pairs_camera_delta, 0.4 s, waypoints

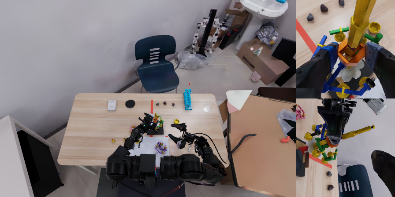R 141 203 1099, -89 -33 32, 10 -82 -57, 80. L 51 146 1189, 59 -33 74, 77 51 -39, 32. Camera 1249, -2 -53 -85

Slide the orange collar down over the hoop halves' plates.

R: position x=+0 y=+0 z=+0 grip=+1 | L: position x=-2 y=+3 z=+3 rotation rx=-0.2 ry=+2.3 rz=-1.3 grip=-32
